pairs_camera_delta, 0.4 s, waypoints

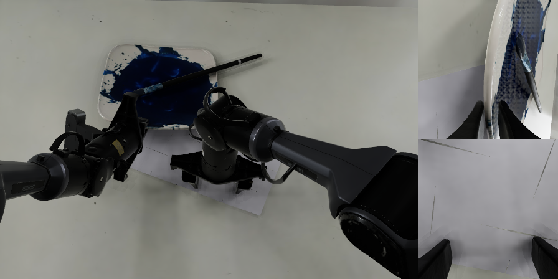R 15 82 762, -1 49 87, 99 12 -6, 70. L -131 -27 777, 24 -35 91, 20 -90 -39, 11. Camera 723, 0 -48 -88

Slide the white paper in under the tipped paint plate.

R: position x=-8 y=-39 z=+24 rotation rx=+1.6 ry=-3.9 rz=-5.3 grip=-1 | L: position x=-1 y=+2 z=+1 rotation rx=-0.5 ry=-0.1 rz=-0.2 grip=-8
